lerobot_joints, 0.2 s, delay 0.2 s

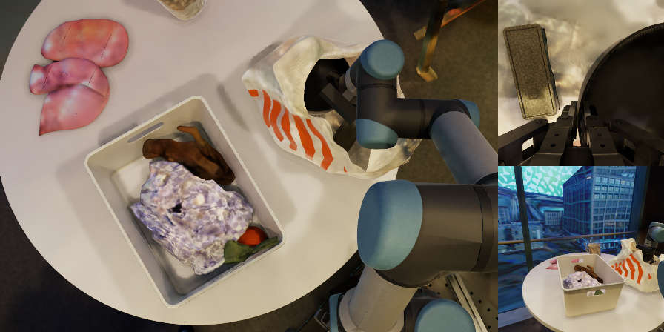R joints -225 -67 122 -144 -82 -139, 461 -222 104, 7 11 -99, 99 7 8, 5. Camera 328 181 1512, 12 -10 -99, -67 -74 0
{"j1.pos": -224.7, "j2.pos": -66.9, "j3.pos": 122.1, "j4.pos": -143.8, "j5.pos": -82.4, "j6.pos": -138.9, "grip.pos": 6}

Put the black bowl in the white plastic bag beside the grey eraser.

{"j1.pos": -223.9, "j2.pos": -62.0, "j3.pos": 122.7, "j4.pos": -151.0, "j5.pos": -81.7, "j6.pos": -138.6, "grip.pos": 0}
